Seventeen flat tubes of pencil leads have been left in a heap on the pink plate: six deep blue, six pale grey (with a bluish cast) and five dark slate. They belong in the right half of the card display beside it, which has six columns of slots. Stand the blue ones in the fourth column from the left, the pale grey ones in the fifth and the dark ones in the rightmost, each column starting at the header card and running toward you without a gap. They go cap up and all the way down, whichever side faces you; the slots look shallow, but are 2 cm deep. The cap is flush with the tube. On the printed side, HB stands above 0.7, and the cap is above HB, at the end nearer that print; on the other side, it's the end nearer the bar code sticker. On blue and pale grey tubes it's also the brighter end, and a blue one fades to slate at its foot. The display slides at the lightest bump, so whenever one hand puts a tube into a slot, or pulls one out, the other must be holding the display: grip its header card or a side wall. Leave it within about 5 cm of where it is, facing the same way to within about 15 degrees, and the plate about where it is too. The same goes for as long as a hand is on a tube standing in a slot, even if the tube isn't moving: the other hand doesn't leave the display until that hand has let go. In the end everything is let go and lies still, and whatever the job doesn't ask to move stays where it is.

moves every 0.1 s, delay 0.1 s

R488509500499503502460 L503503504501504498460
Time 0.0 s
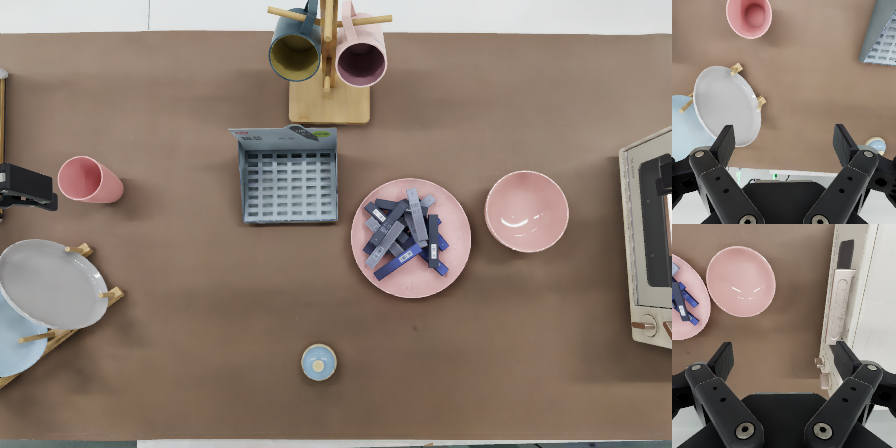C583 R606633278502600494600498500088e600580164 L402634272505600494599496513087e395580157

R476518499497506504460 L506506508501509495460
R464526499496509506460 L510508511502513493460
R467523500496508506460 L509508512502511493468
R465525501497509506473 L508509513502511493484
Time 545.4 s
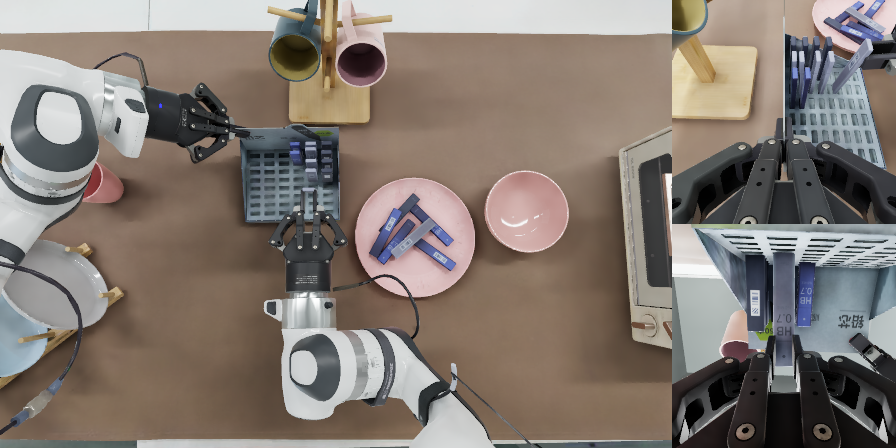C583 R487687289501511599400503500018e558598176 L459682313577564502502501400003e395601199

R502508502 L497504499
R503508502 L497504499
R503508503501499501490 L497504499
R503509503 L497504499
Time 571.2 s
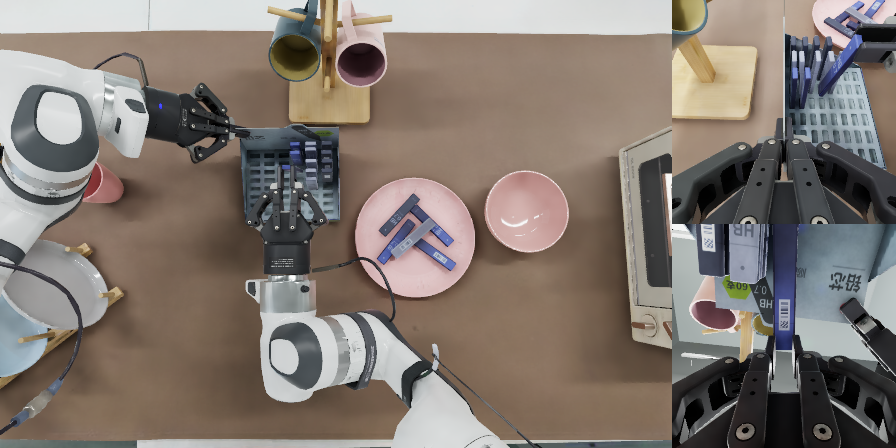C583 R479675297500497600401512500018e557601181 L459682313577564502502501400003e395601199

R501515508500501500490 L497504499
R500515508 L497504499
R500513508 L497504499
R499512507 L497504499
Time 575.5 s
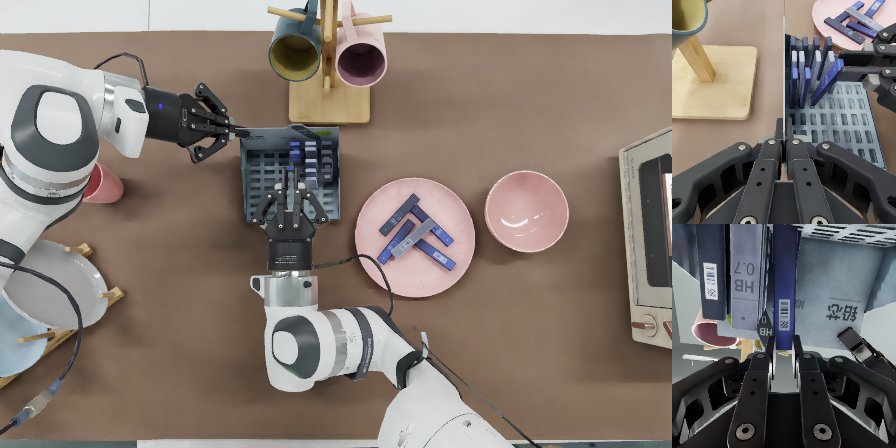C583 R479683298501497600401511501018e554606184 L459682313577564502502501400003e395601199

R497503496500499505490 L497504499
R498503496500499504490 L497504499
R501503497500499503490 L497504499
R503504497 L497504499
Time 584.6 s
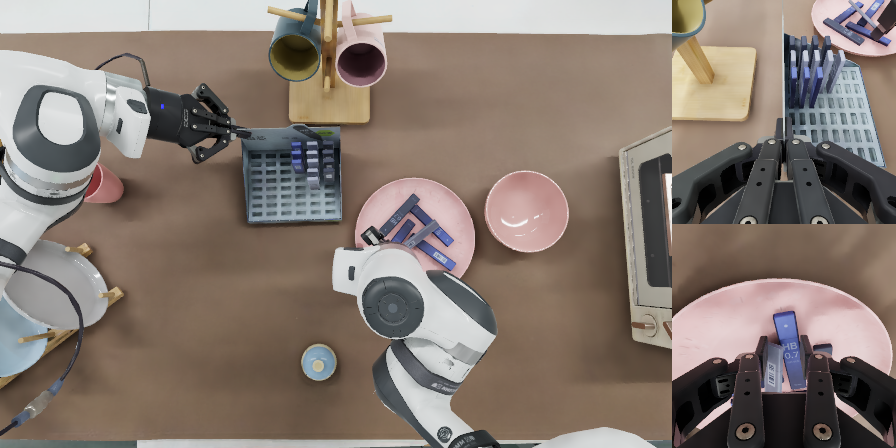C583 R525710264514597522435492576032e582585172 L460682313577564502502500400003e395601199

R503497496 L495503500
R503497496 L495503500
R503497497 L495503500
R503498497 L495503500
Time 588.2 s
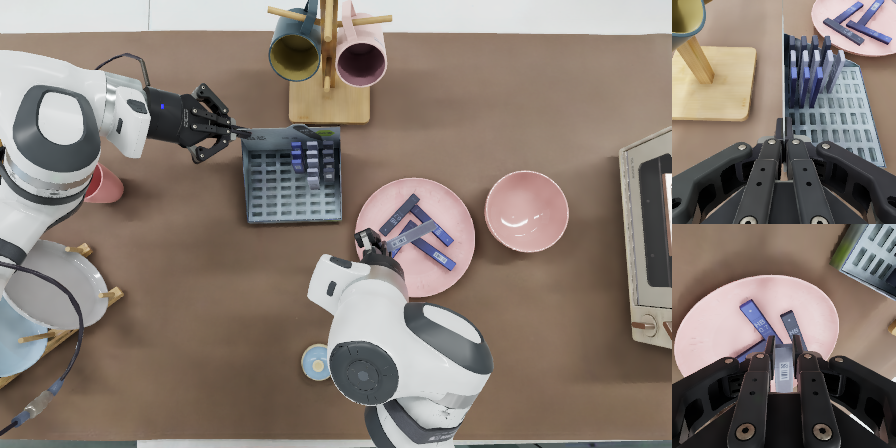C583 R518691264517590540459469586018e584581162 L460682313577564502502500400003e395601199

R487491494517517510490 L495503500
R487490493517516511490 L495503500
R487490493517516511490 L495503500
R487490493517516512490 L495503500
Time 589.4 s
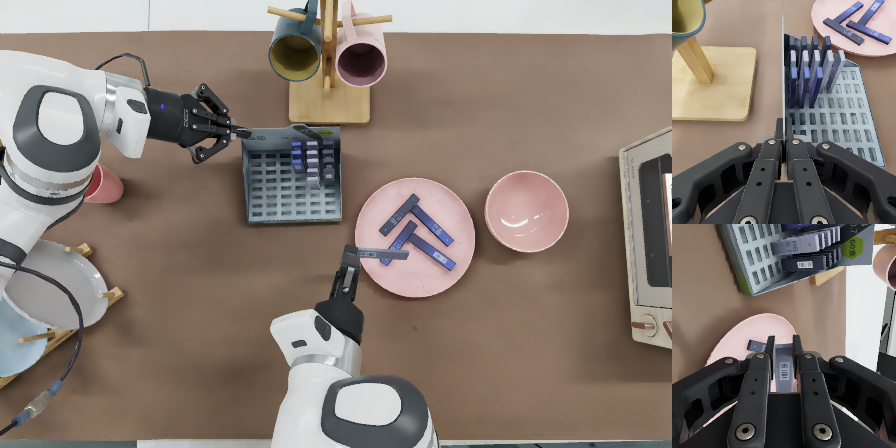C583 R503679262518563576522423559018e580581158 L460682313577564502502500400003e395601199

R479496499516510516490 L495503500
R477498500516510516490 L495503500
R476500501516509517490 L495503500
R475502501516509517490 L495503500
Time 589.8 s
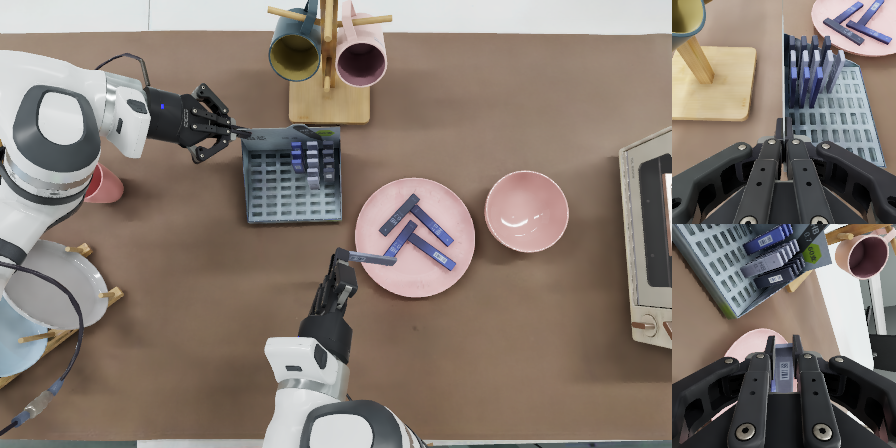C583 R499674261518551584542418540018e578582158 L460682313577564502502500400003e395601199

R475502501515508517490 L495503500
R475502501515507518490 L495503500
R475502502515506518490 L495503500
R476502502516505518490 L495503500
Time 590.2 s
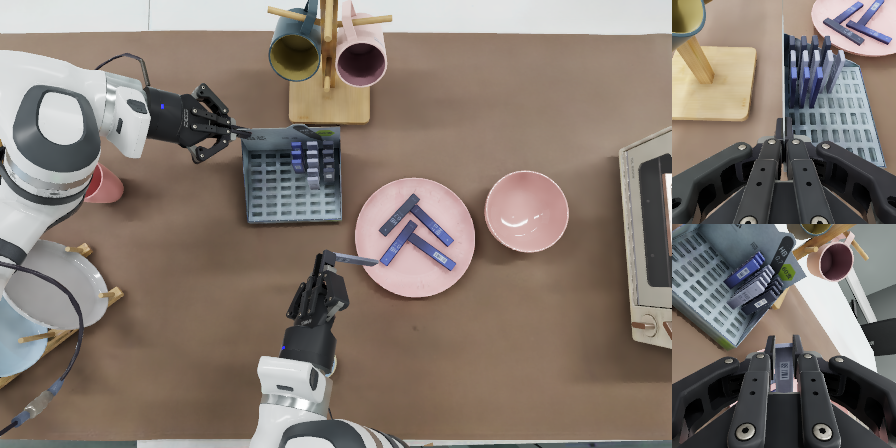C583 R493670261518538591560422521018e574583159 L460682313577564502502500400003e395601199

R476502501516505518490 L495503500
R476503501515504518490 L495503500
R475503501515504518490 L495503500
R481507502510502513490 L495503500
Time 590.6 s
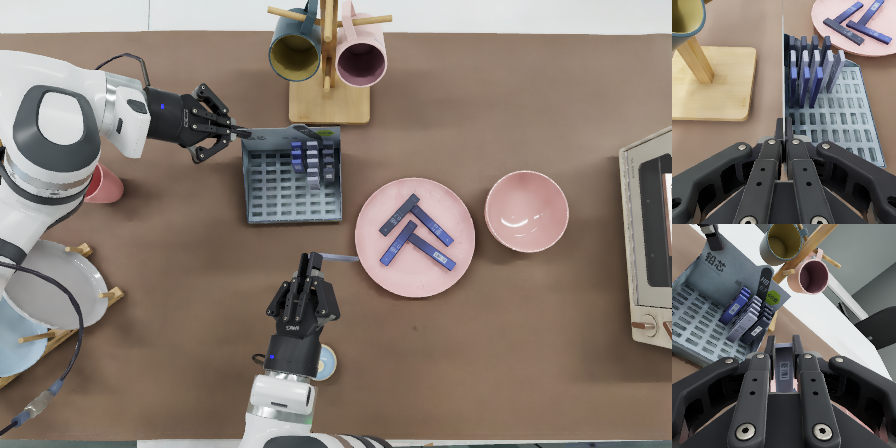C583 R488666260517523596575434503018e570585161 L460682313577564502502500400003e395601199

R486511502505501507490 L495503500
R491513503 L495503500
R494512503 L495503500
R495512503 L495503500
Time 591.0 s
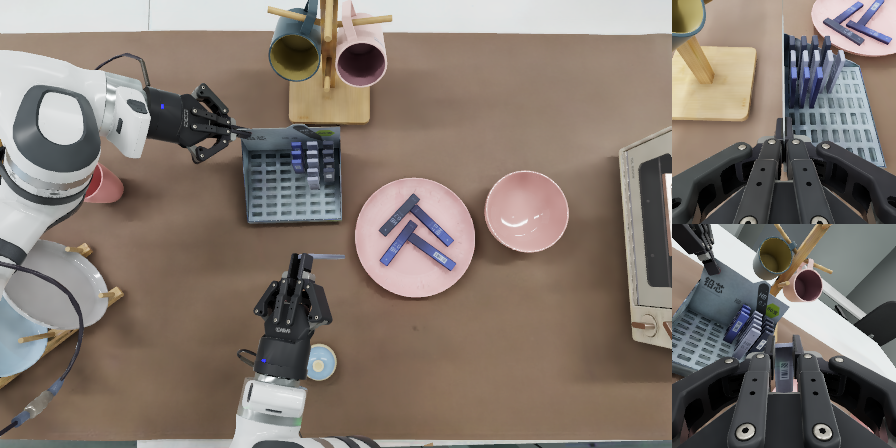C583 R485666260518518597581441496018e567587162 L460682313577564502502500400003e395601199

R495513502 L495503500
R496513502 L495503500
R496510502 L495503500
R497506501 L495503500
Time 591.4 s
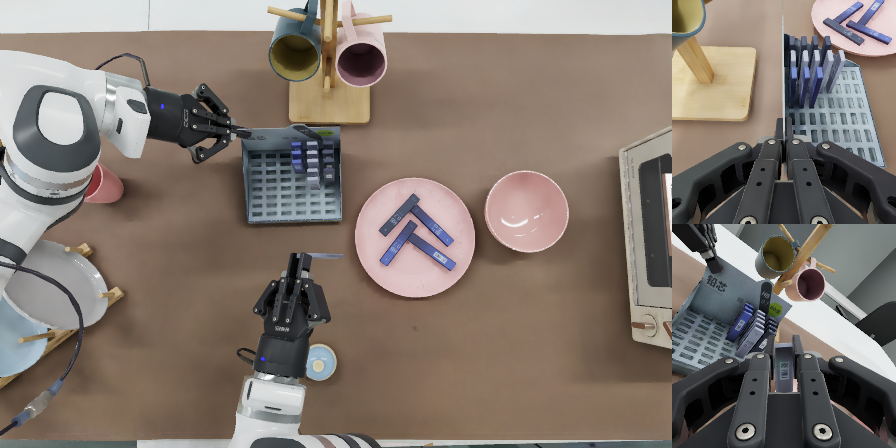C583 R485668260517518597580441497018e566588163 L460682313577564502502500400003e395601199

R498501501 L495503500
L495503500
R501498500 L495503500
R502499500 L495503500
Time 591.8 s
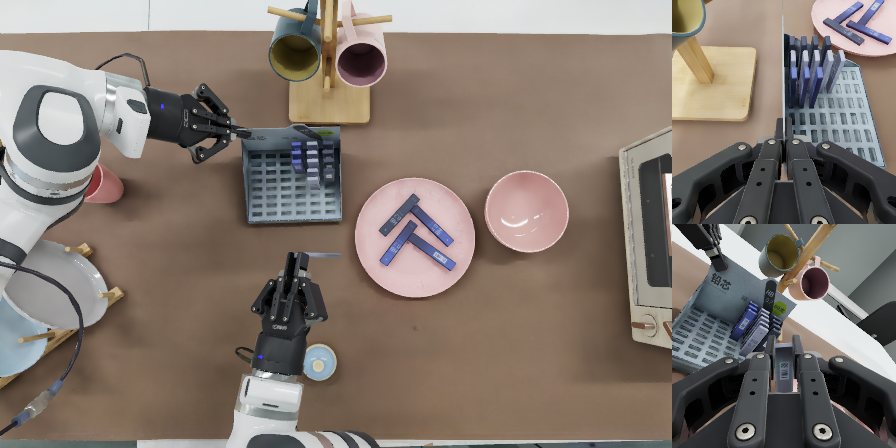C583 R484669261517518597580441497018e565589164 L460682313577564502502500400003e395601199

R502499500 L495503500
R502499500 L495503500
R502499500 L495503500
R502499500 L495503500
R502499499 L495503500
L495503500
L495503500
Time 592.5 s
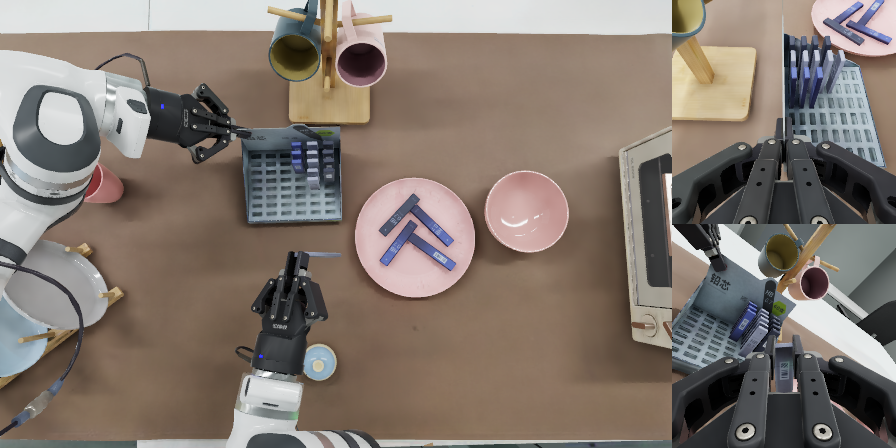C583 R484669261517518597581441497018e565589164 L460682313577564502502500400003e395601199

R503502508501498506490 L495503500
R504504517504497513490 L495503500
R507506526505497520490 L495503500
R510509529506497522490 L495503500
R510511530506497523490 L495503500
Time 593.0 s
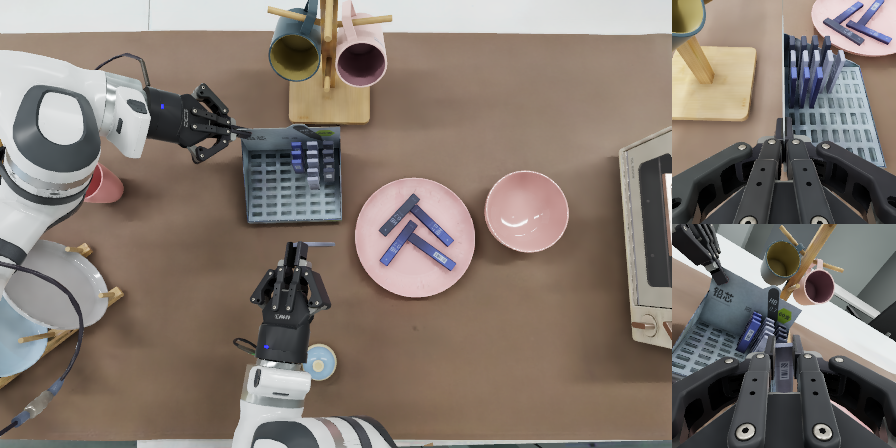C583 R483669266512517598588452498018e566589165 L460682313577564502502500400003e395601199

R508511530506497523490 L495503500
R507512530506496524490 L495503500
R505514532505496524490 L495503500
R504516532504497519490 L495503500
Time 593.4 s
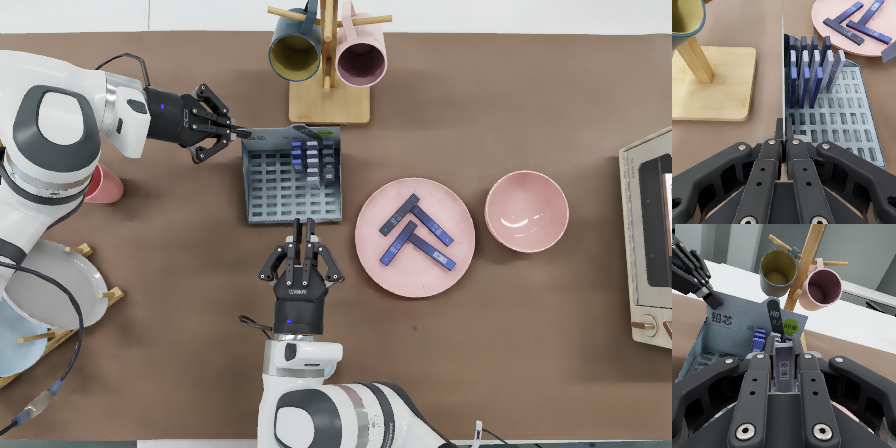C583 R486671275504512599597474499018e567589168 L460682313577564502502500400003e395601199

R502516529502499513490 L495503500
R500513523501500509490 L495503500
R496513519501500505490 L495503500
R494513517501500504490 L495503500
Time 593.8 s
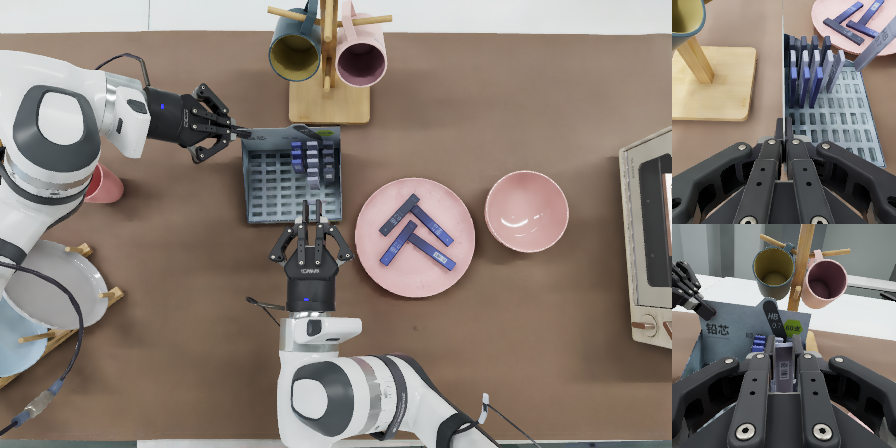C583 R489674282501510599599487500018e567590172 L460682313577564502502500400003e395601199

R494514515 L495503500
R494514514 L495503500
R495514512 L495503500
R495513511 L495503500
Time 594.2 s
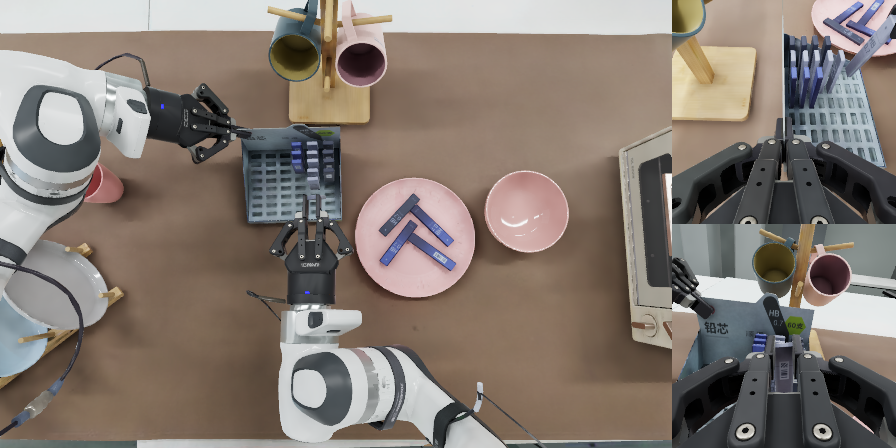C583 R488677285501510600599488501018e566592174 L460682313577564502502500400003e395601199

R495513510 L495503500
R495513510 L495503500
R495510509 L495503500
R496507509 L495503500
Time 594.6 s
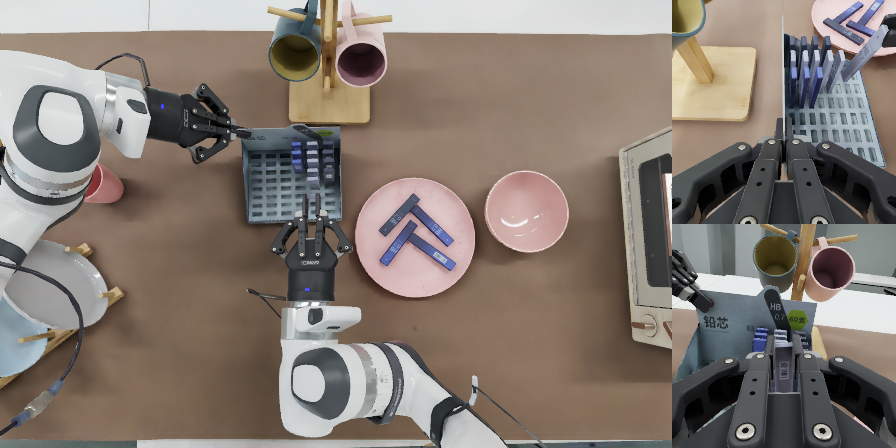C583 R488679285500510599599489501018e565593175 L460682313577564502502500400003e395601199

R496505508 L495503500
R496503508 L495503500
R496503507 L495503500
R496503507 L495503500
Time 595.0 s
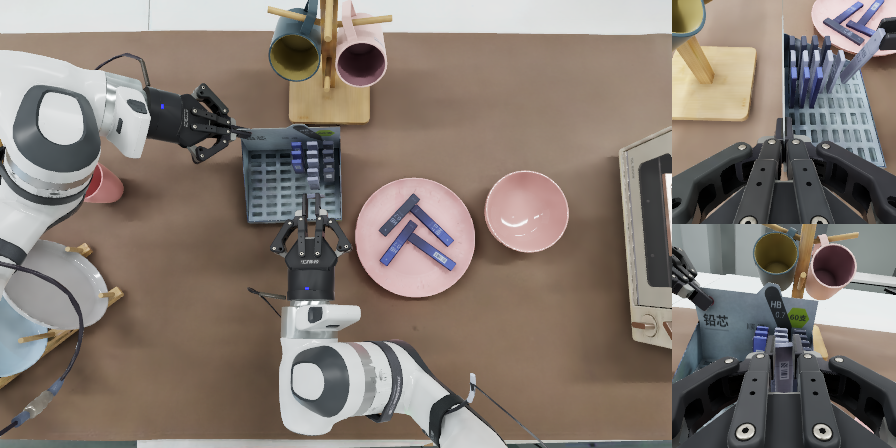C583 R488680286500510599599489501018e564594176 L460682313577564502502500400003e395601199

R497504506 L495503500
R497503504 L495503500
R497502501 L495503500
R497500499 L495503500
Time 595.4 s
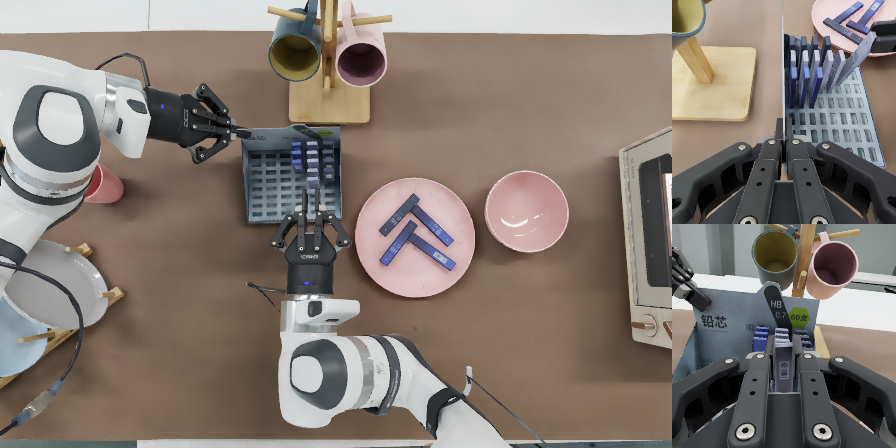C583 R488681288501510599599490500018e563595177 L460682313577564502502500400003e395601199

R498498497 L495503500
R500497498 L495503500
R502497499 L495503500
R503498499 L495503500
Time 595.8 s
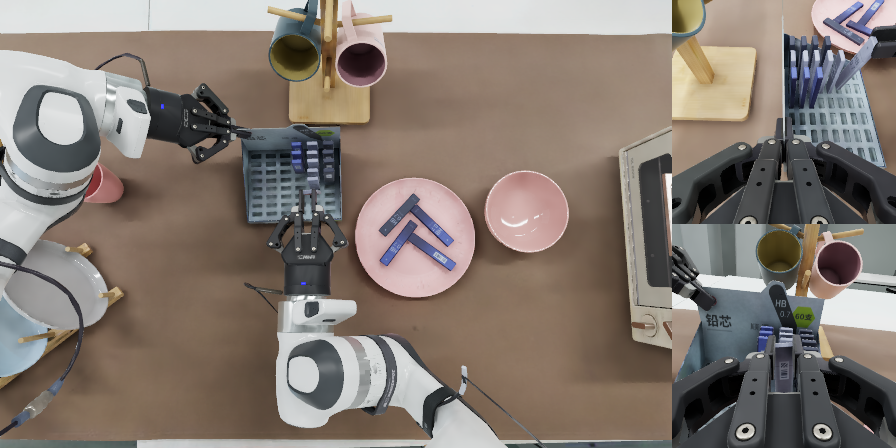C583 R486681288500510600599490501018e562595177 L460682313577564502502500400003e395601199

R503498499 L495503500
R502498499 L495503500
R502499499 L495503500
R502499498 L495503500
R502499498 L495503500
R502499498 L495503500
R502499498 L495503500
R502499498 L495503500
R502499498 L495503500
R502499498 L495503500
R502503498 L495503500
R502506498 L495503500
R502508498 L495503500
R502510498 L495503500
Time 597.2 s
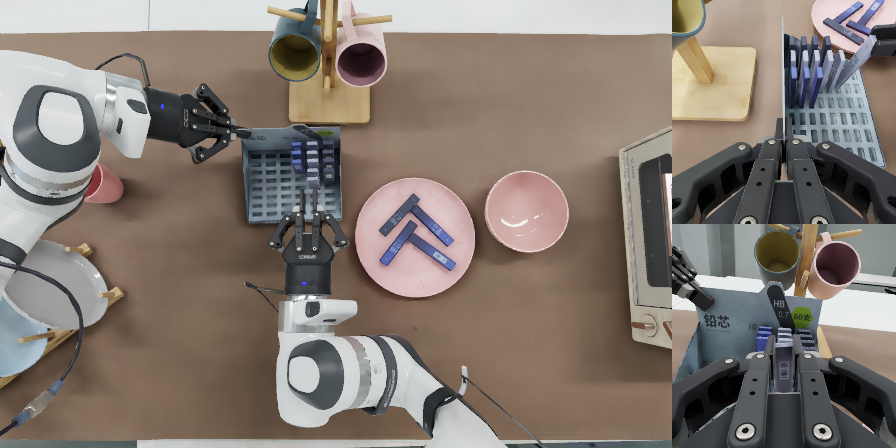C583 R487682288501509600599490500018e562595177 L460682313577564502502500400003e395601199

R501509499 L495503500
R500507500 L495503500
R499505500 L495503500
R498504500 L495503500
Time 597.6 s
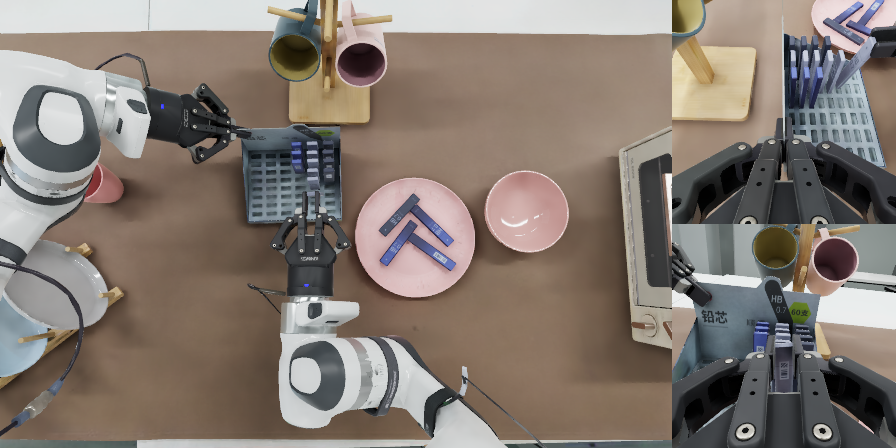C583 R488683287501510600600490500018e562595177 L460682313577564502502500400003e395601199

R498503498 L495503500
R498503496 L495503500
R499503495 L495503500
R499502494 L495503500
R498502495500499501490 L495503500
R496503496499499503490 L495503500
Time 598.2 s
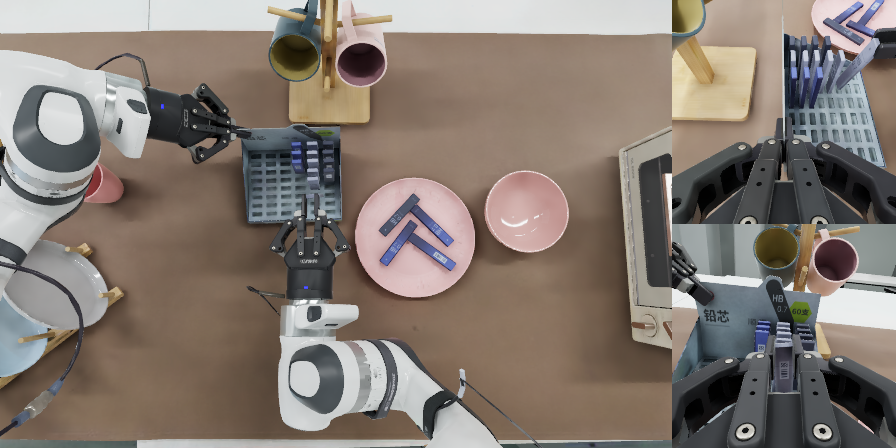C583 R487683286501509600600490500018e562595176 L460682313577564502502500400003e395601199

R495503497499499505490 L495503500
R493502498499498506490 L495503500
R495503499499498505490 L495503500
R496503499499498504490 L495503500
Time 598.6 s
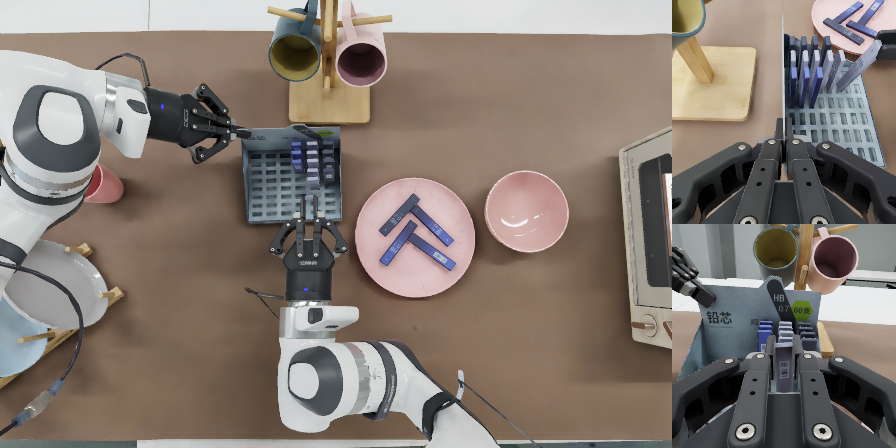C583 R487683285500509600600495500018e562595176 L460682313577564502502500400003e395601199

R499504500499498502490 L495503500
R502505500 L495503500
R504505501499498502490 L495503500
R505505501 L495503500
